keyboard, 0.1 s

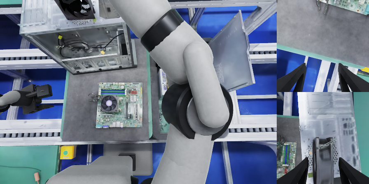R -194 302 347, -52 84 13, -3 -17 98, 45. L -387 601 105, 33 94 9, 26 0 -96, 49. Base. Camera 770, -1 97 23, 100 1 0

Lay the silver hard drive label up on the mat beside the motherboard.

R> d1 r1 s2 L> d2 r1 w1 q2 l1
